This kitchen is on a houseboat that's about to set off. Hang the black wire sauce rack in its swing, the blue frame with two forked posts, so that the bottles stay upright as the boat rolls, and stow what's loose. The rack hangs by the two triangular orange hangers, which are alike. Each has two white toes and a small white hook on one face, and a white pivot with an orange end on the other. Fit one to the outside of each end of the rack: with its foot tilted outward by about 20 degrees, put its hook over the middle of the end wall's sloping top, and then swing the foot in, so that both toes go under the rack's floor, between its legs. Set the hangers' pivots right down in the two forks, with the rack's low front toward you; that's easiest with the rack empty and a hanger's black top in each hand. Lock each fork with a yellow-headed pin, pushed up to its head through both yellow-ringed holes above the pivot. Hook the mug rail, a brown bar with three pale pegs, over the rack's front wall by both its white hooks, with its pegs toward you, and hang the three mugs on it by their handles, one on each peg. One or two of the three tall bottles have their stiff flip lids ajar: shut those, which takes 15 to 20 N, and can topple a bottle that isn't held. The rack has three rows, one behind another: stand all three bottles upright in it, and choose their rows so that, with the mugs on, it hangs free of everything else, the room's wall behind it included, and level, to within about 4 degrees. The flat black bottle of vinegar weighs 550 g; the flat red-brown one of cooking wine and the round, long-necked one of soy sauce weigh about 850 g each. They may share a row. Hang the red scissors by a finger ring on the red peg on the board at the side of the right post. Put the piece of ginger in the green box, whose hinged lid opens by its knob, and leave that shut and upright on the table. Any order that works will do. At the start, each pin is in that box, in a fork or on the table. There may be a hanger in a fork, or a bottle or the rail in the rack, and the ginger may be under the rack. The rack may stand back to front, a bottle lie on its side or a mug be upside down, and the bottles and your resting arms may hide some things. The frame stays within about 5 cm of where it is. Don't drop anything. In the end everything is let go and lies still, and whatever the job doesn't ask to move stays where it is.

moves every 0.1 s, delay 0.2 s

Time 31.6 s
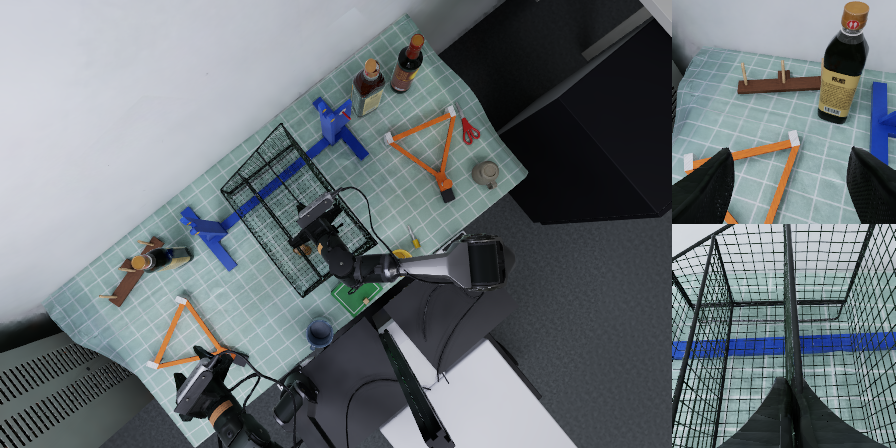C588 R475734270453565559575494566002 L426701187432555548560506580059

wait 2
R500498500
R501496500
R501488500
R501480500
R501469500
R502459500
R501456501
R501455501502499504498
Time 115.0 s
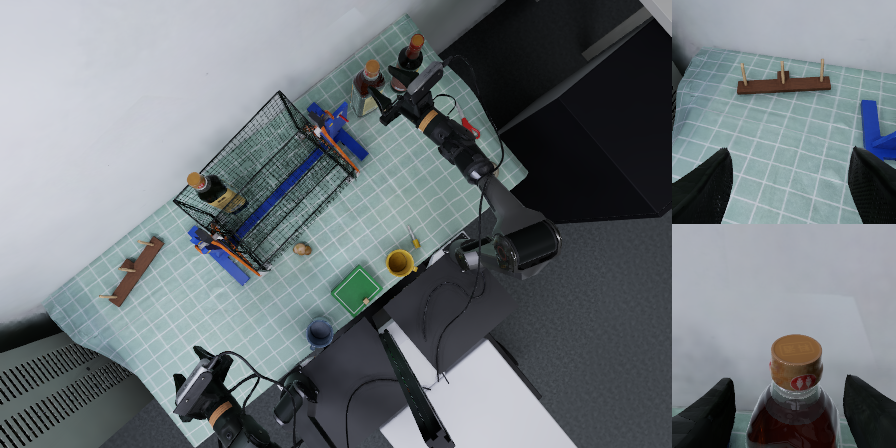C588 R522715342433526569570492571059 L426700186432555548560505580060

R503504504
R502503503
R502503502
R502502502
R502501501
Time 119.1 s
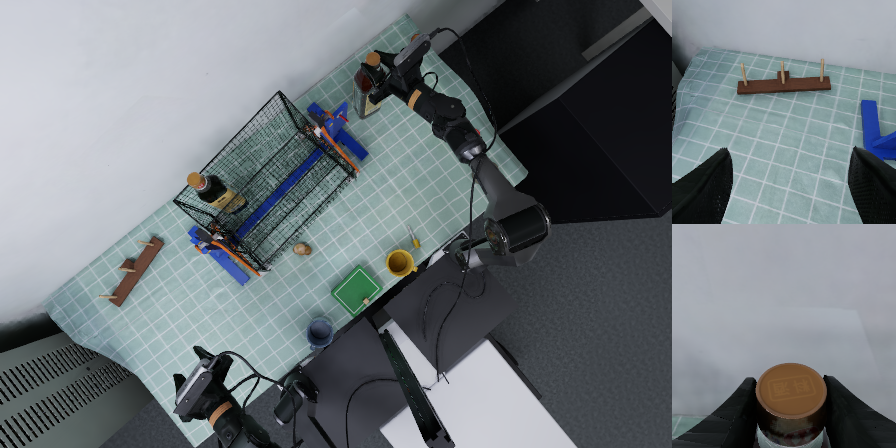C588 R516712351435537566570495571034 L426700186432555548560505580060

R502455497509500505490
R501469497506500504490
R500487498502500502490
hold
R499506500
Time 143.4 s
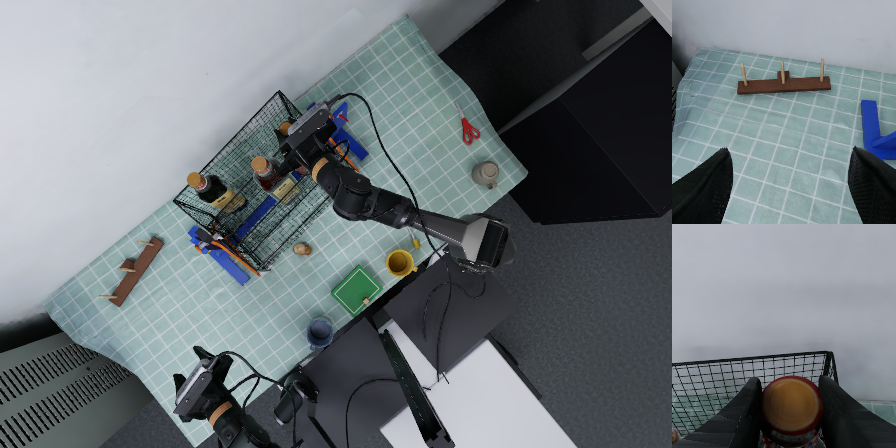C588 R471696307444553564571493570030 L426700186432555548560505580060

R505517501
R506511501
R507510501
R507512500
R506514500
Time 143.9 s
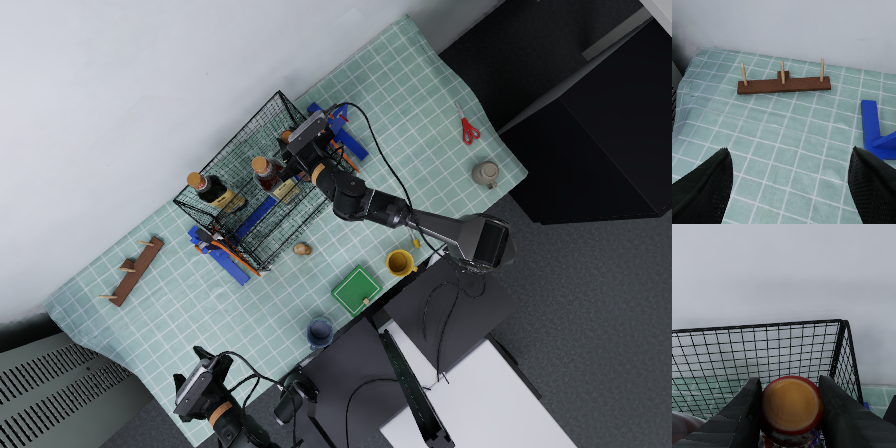C588 R470705306444554562571493570030 L426700186432555548560505580060

R505518500500502498490
R505521500500502497490
R505522500499502496490
R506524500498502495490
R506524500498503494490
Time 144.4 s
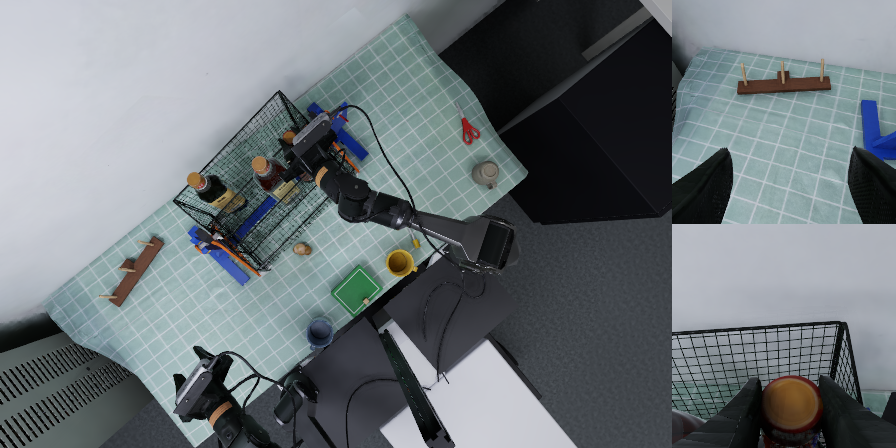C588 R471705306441550563571494571030 L426700186432555548560505580060

R506523501497503494490
R506523501497504494490
R507524501497504494490
R506523501497504494490
R507523502497504494490
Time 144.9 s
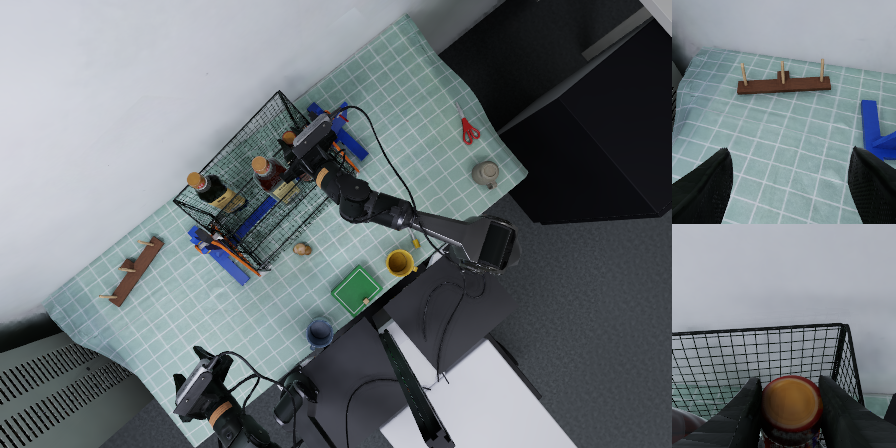C588 R471705306440549563570493571030 L426700186432555548560505580060

R507522502497504494490
R507522502497504494490
R506521502497504495490
R506519502497503495490
R505518502497503495490
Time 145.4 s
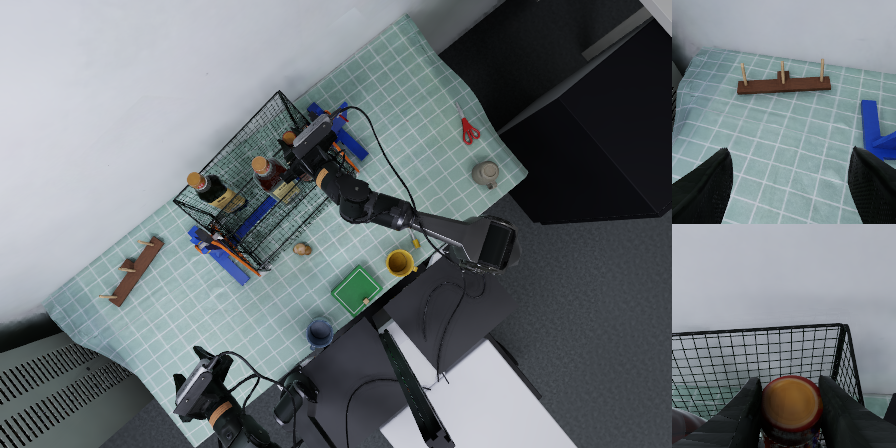C588 R471705306440549564570493571030 L426700186432555548560505580060

R505517502497502496490
R504517502498502496490
R504516502498502496490
R504516501498502496490
R503516501498502496490
R503519501497502495540
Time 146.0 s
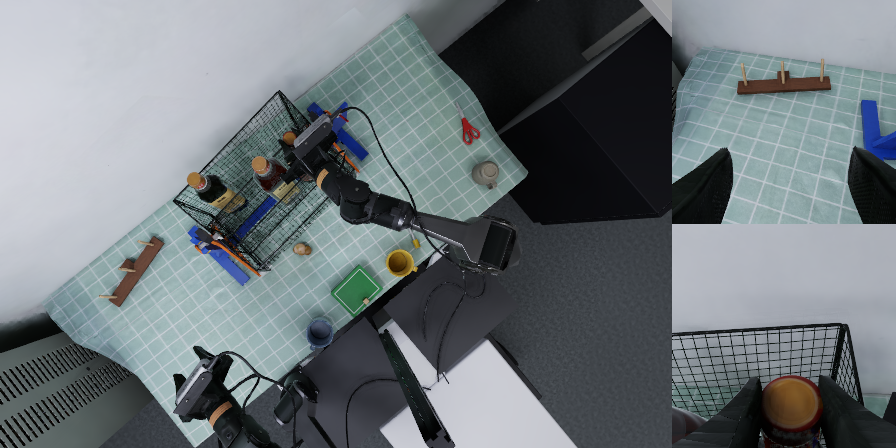C588 R471705306440549564570493571030 L426700186432555548560505580060

R504521502496502494540
R503518502497502495540
R499504500500500498520
R495493499502497500505
R494490499502497501500
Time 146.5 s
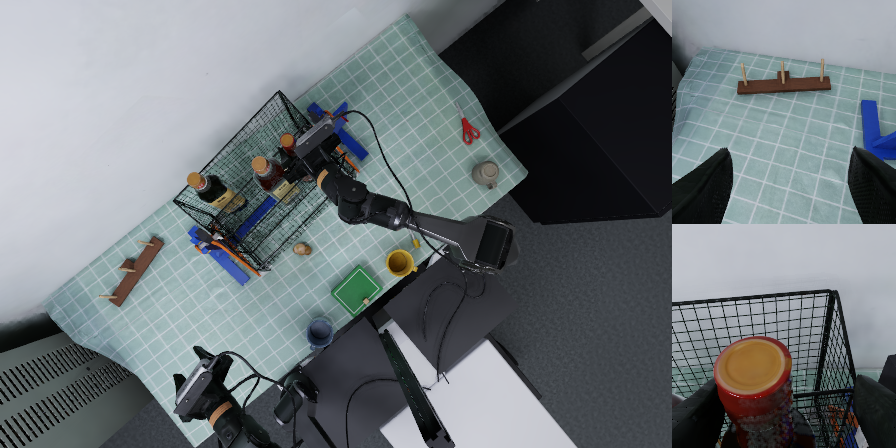C588 R474712306447556564574492567072 L426700186432555548560505580060

R497486496502497501500
R499481493502497502500
R505472486503497502500
R509463480503497503500
R514456475503496503500
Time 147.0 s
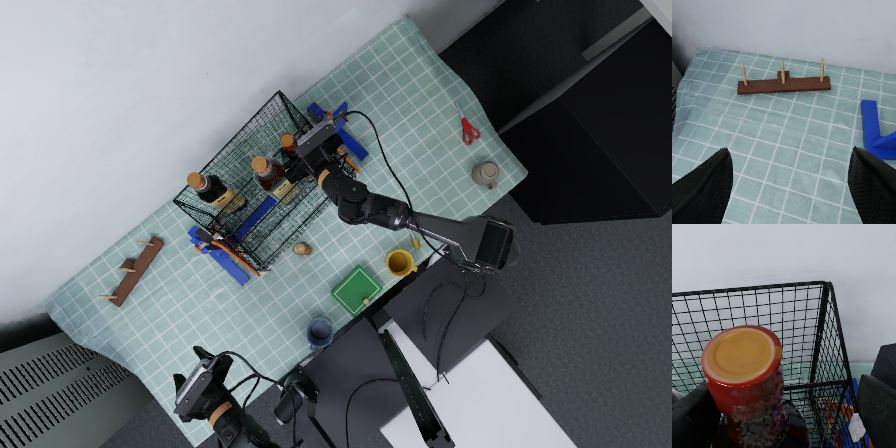C588 R476712306449557564574492566075 L426700186432555548560505580060

R516454473503496502500
R520464472500496500460
R522475472497496499460
R526502473492497496460
R530527472488497493479
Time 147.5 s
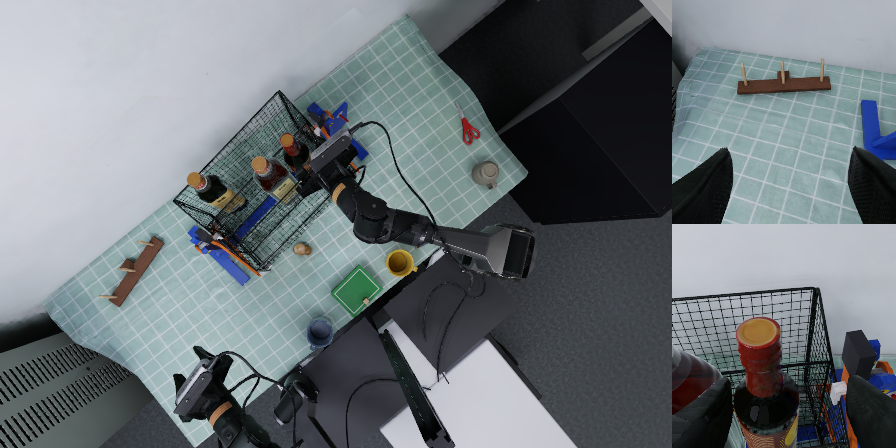C588 R485700295449559563574492567043 L426700186432555548560505580060

R534546471485497491491
R536552470483498491500
R537550469483498492500
R538548469483499492500
R540547468483500493500
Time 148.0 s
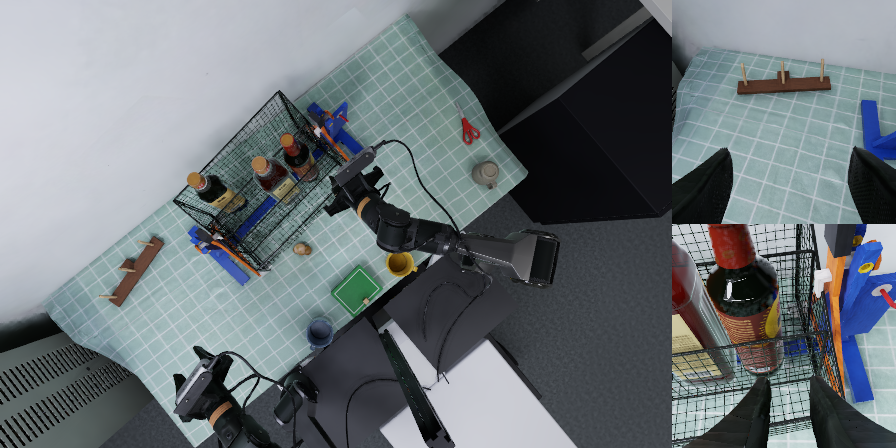C588 R500716285459576550574496567022 L426700186432555548560505580060

R542546468484500493500
R543544468484501493500
R544543468484502493500
R545541467484502493500
R546540466484503493500
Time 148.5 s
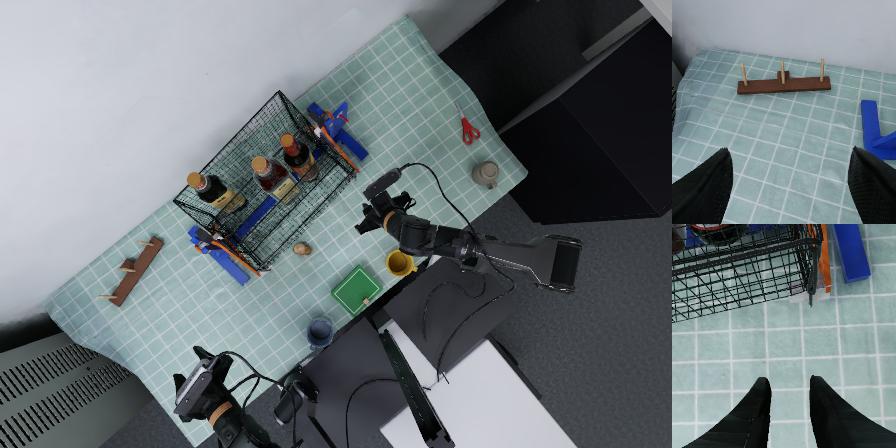C588 R520738270474592530577502563021 L426700186432555548560505580060

R547539466484504494500
R547538465484504494500
R546535465484505494500
R544533466485505494500
R532524474489504496500
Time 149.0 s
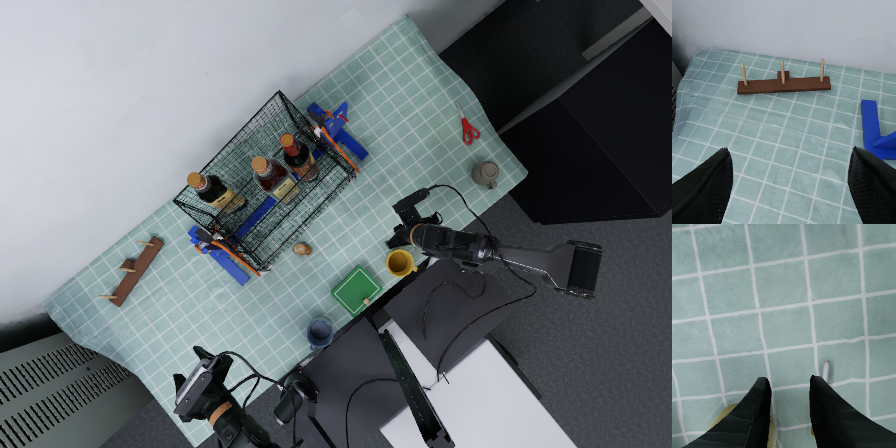C588 R544756256489599509583504555021 L426700186432555548560505580060

R522516481492502498500
R507506491496500501500
R498501497498499503500
R493498500500498504500
R492497501501498504500
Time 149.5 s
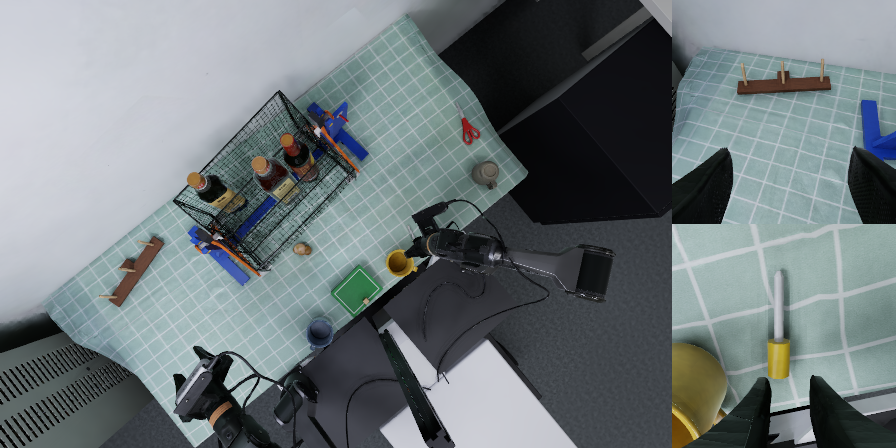C588 R557765246498600495587504549021 L426700186432555548560505580060

R491497502501498504500
R491497502501498504500
R492497502501499504500
R493497501501499503500
R494497501
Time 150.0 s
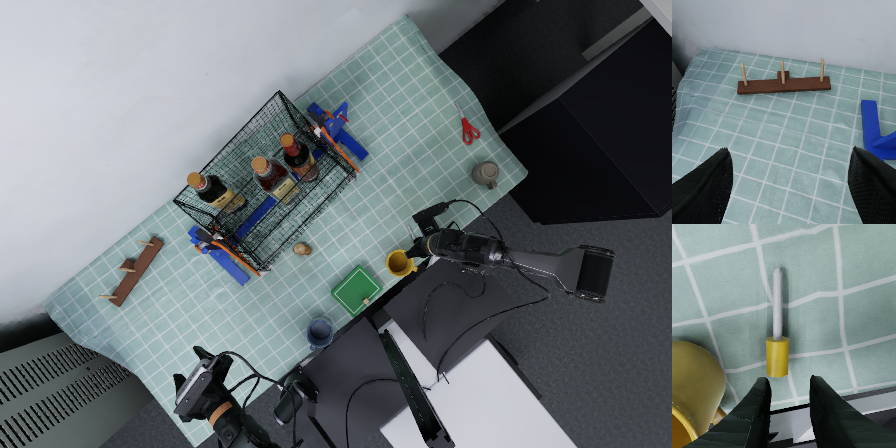C588 R558765246498600495587504549021 L426700186432555548560505580060

R495498501
R497499501
hold
hold
hold
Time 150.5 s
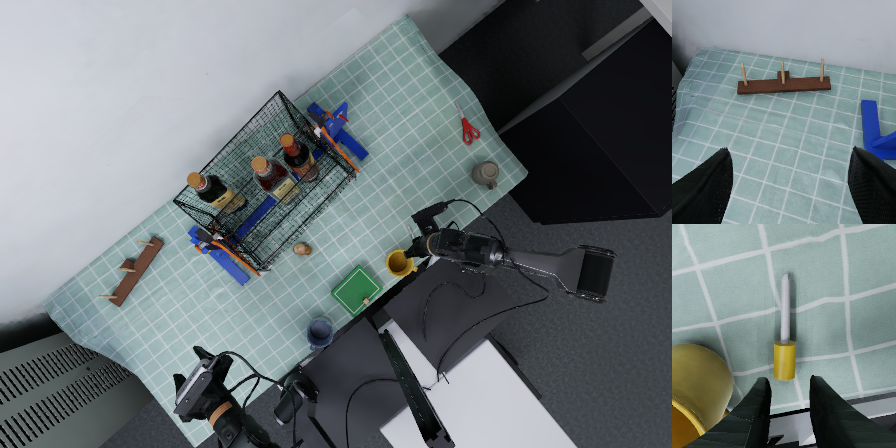C588 R556765246496600495587506549021 L426700186432555548560505580060

hold
R500505499499495503500
R500511498498491505500
R500522497498489506500
R501530496498489506500
R500530497499493504500
R500527497499497502500
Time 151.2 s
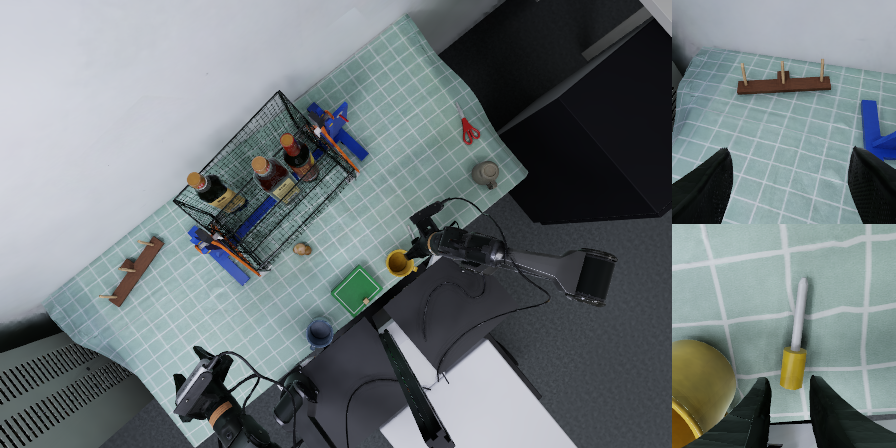C588 R555768246489599494581512558021 L426700186432555548560505580060

R501518498
R504514498
R508513497499500497500
R510513497499500496500
R511513497499500495479
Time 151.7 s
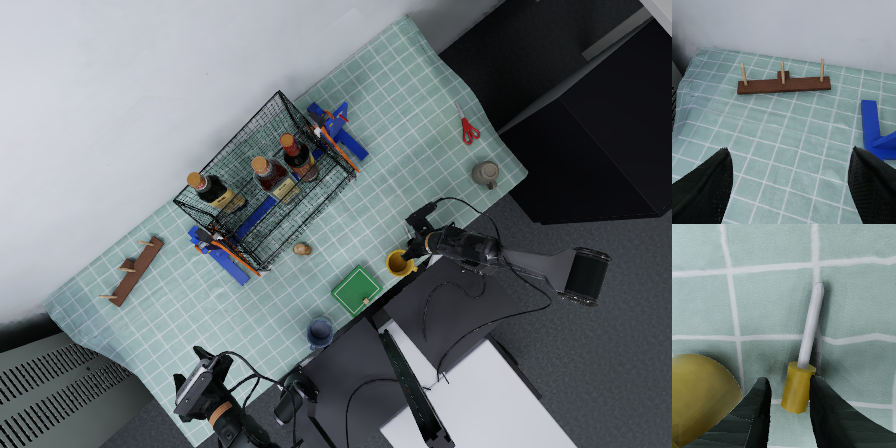C588 R552772246483598493577518561021 L426700186432555548560505580060

R512513497498501495479
R514511496498501495490
R515511496498501494491
R515512495498500494491
R515512495498500494491
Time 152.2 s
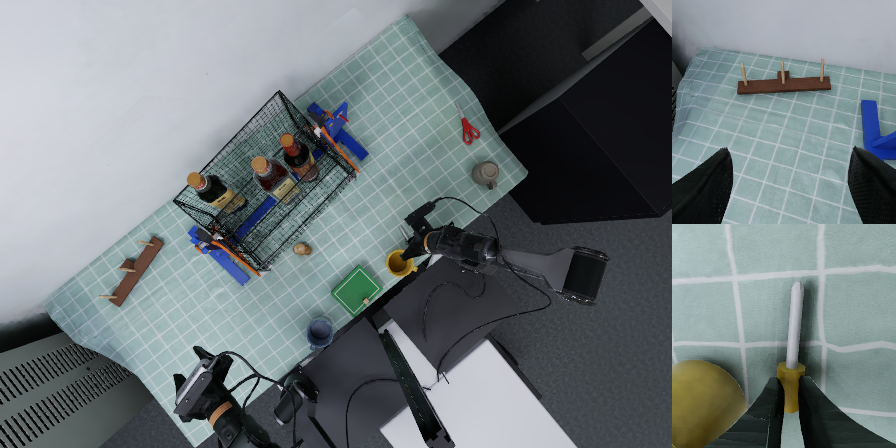C588 R551773246482598494577518562010 L426700186432555548560505580060

R515511496498501494491
R515509496498501494491
R515507496498501494491
R515494495498501494491
R515481495498501494491
R515478496498501494493
R511477498499500495500
R508486499499500497500
R506494500
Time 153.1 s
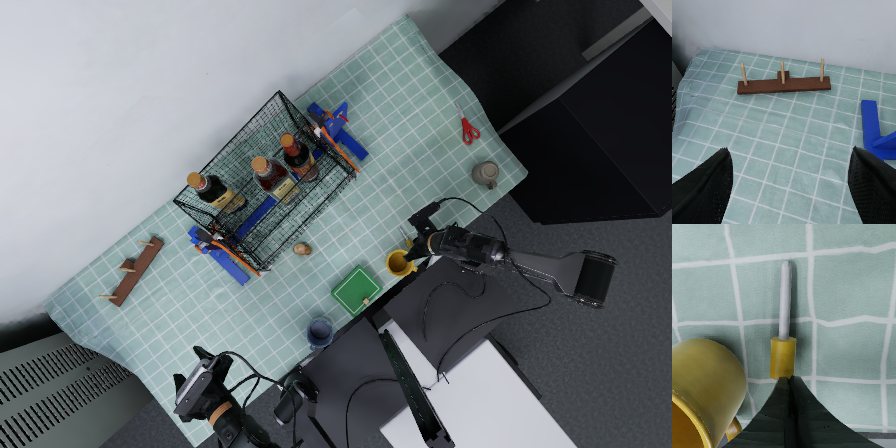C588 R554767245485599492578517561000 L426700186432555548560505580060

R506500500
R505501500
R504501500
R504501500
R503501500
R503501500
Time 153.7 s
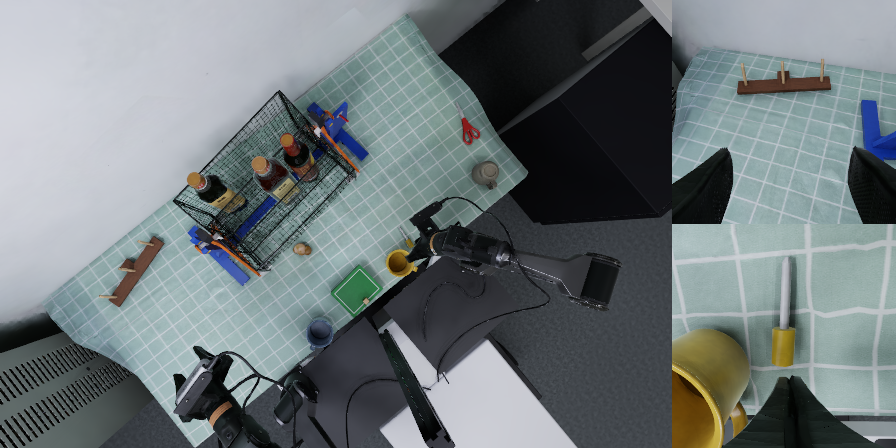C588 R555765245486599492578516561000 L426700186432555548560505580060

hold
hold
hold
hold
R502499501500500499524
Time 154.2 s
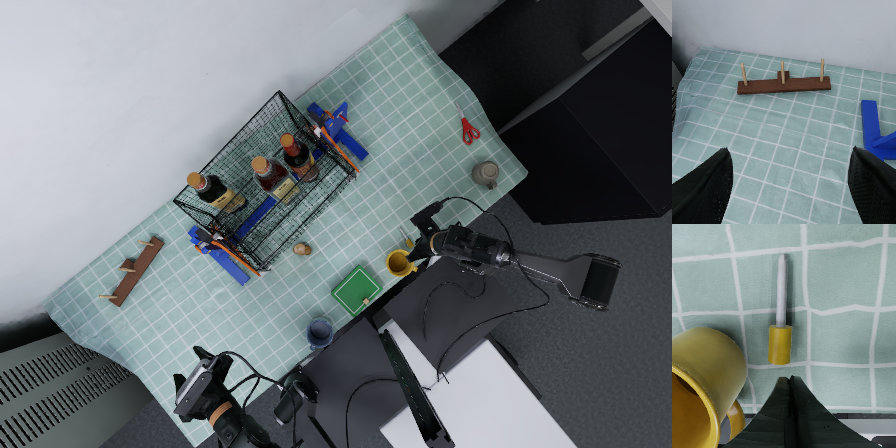C588 R555765245486599491578516561000 L426700186432555548560505580060

R504499502501500499524
R506498502501500499517
R505497503
R504497502
R502498501
hold
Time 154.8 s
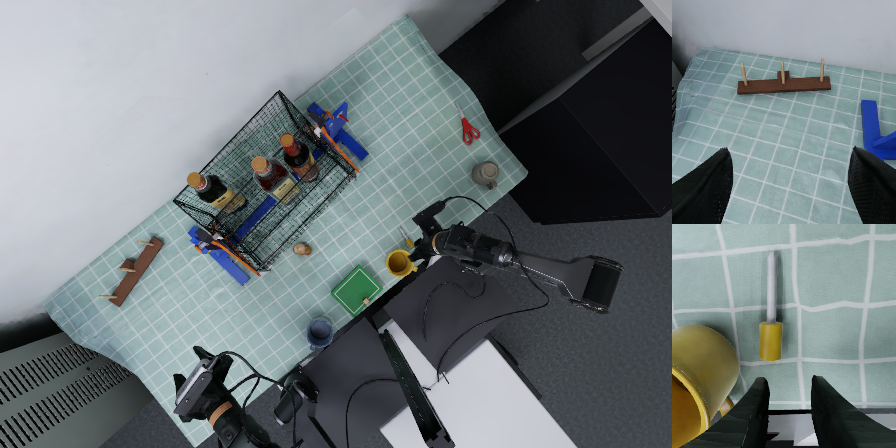C588 R557764245488599492578515560023 L426700186432555548560505580060

hold
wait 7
R495503502497502503500
R490506503494504505500
R485515501493505506500
R483524499494505506500
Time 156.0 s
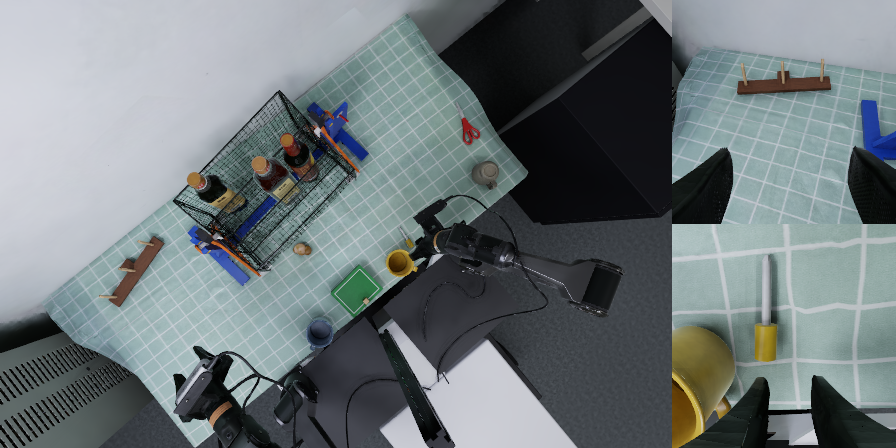C588 R557764246487599492579516560023 L426700186432555548560505580060

R487530497496504504500
R490531496498503502500
R493524497
R496518497
R498510498
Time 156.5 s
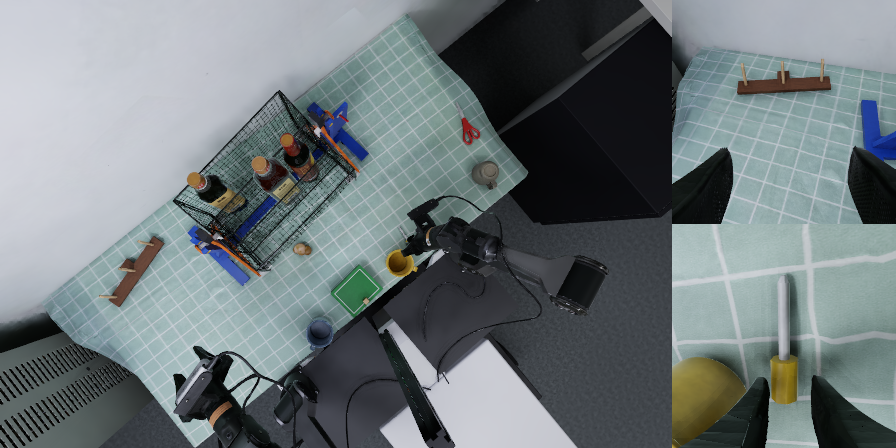C588 R552772246481597486580523555023 L426700186432555548560505580060

R500506498
R501505498499500500477
R502504497499500500477
R502504497499501500486
R502504497499501499486
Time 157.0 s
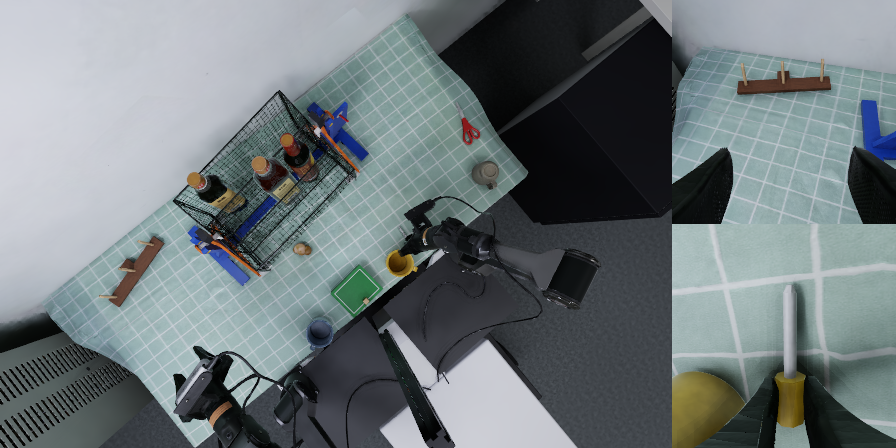C588 R551774246480597487580524556015 L426700186432555548560505580060

R502504498499501499486
R502503498
R503503498
R503501498
R502500498
R502487498
R503475498
R503469498
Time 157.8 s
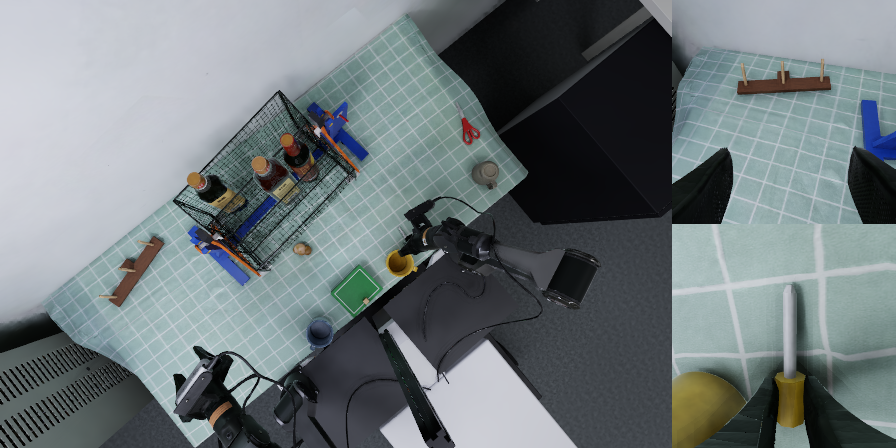C588 R550774246479597487580525554015 L426700186432555548560505580060

R503471499
R502481500
R502490500
R501495500
R500497501
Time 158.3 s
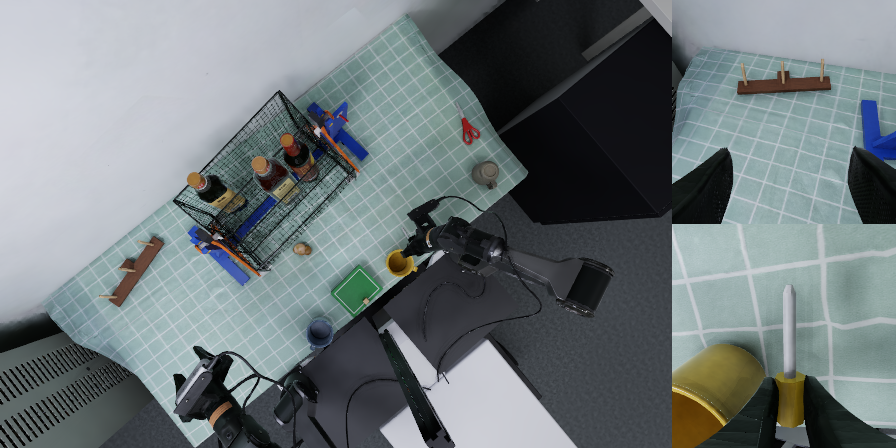C588 R551765245481597485581524554015 L426700186432555548560505580060

R499497501
R499497501
R499497501
hold
hold
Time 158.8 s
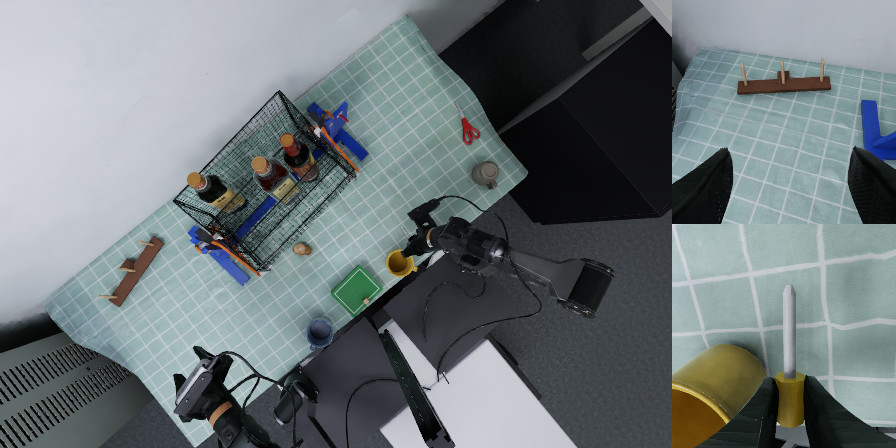C588 R551765246480597486581524554015 L426700186432555548560505580060

hold
hold
R493499510502499498490
R486497520504498495490
R472498540508495491490
R463502554510493487490
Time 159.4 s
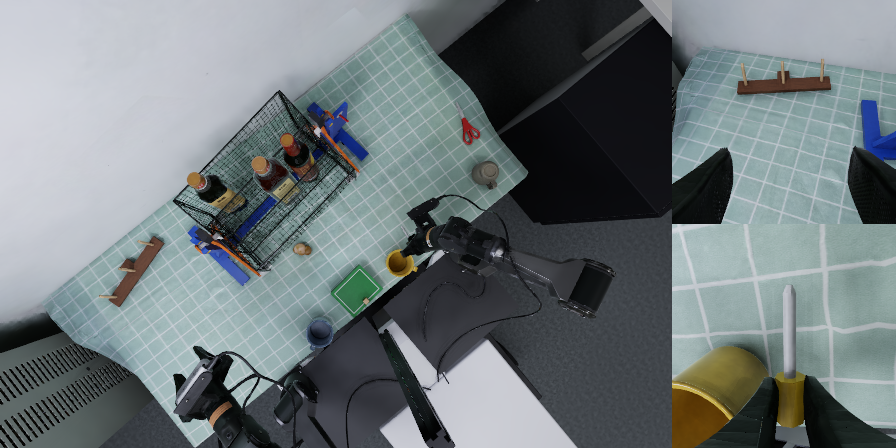C588 R550764247481597487580523555015 L426700186432555548560505580060

R456506548512485486490
R453508536512478486490
R448507510513469487490
R445506491513462487490
R454512481511466489490
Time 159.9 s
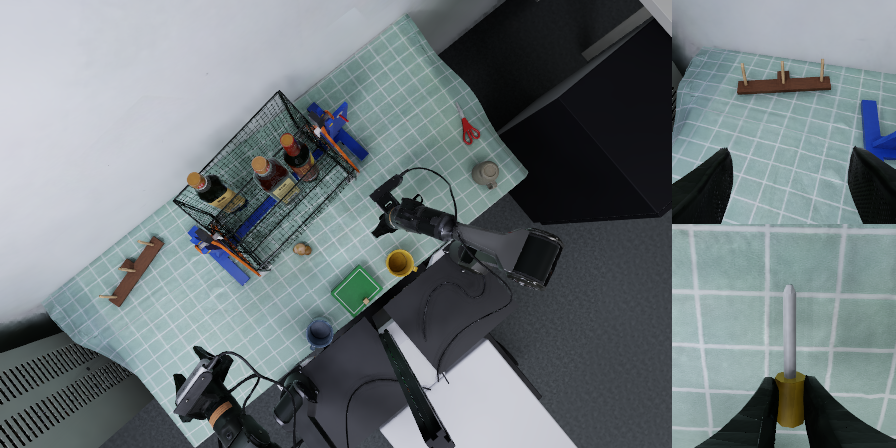C588 R533765263499600499569501572015 L426700186432555548560505580060

R464518481510472491490
R481524488506484494490
R493528495503493497490
R498522499
R499517500
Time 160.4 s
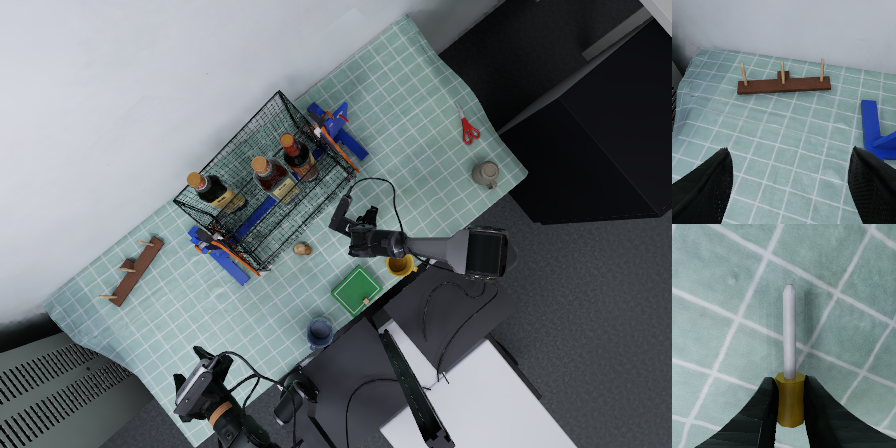C588 R519771257509598515534483593015 L426700186432555548560505580060

R501511500
R502508501
R503506501
R503506501
R503506500
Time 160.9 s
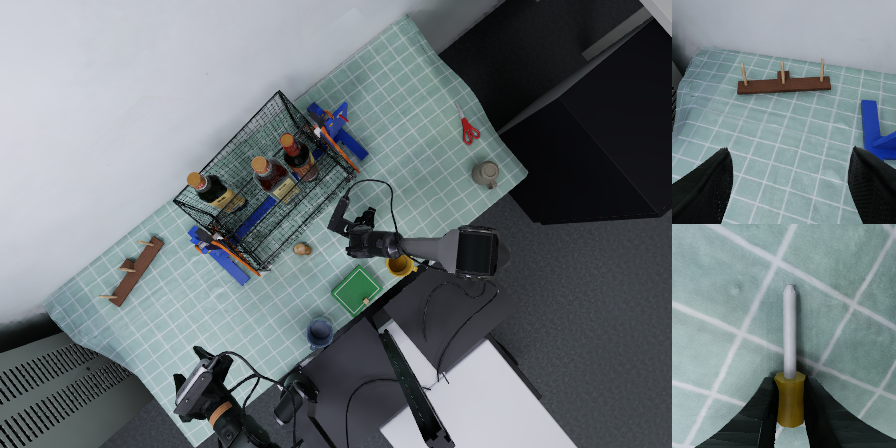C588 R518775257509598515534483593015 L426700186432555548560505580060

R503505500
R503504500
R502503501
R501502500
R501502500500500499514
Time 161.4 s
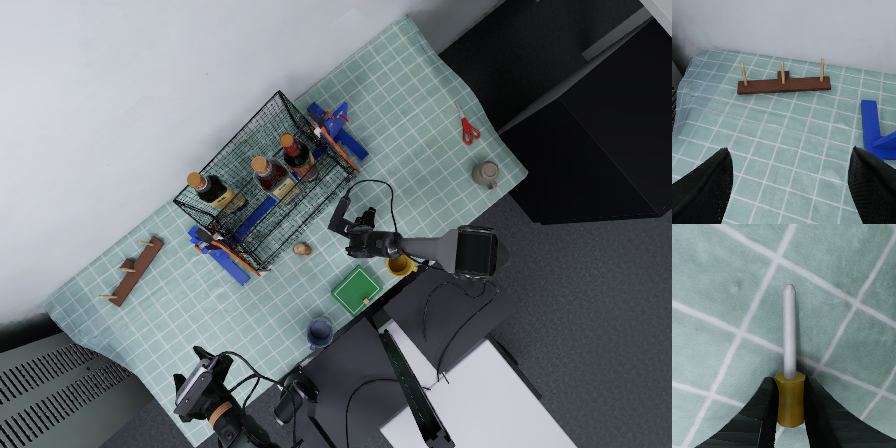C588 R518776257509598515533483593015 L426700186432555548560505580060

R501502500500500499513
R501502500500500499511
hold
hold
hold
hold
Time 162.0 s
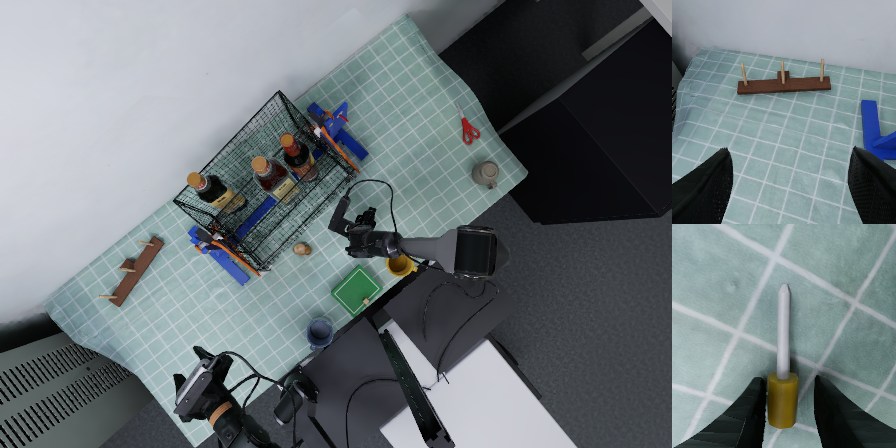C588 R519776257510598515533482593026 L426700186432555548560505580060

hold
R500499499
R500497498
R499487497
R498477496
R494473487495499504500
R491472477490497507500
R483482462482494516500
R475491452476493523500
R466492458477495532500
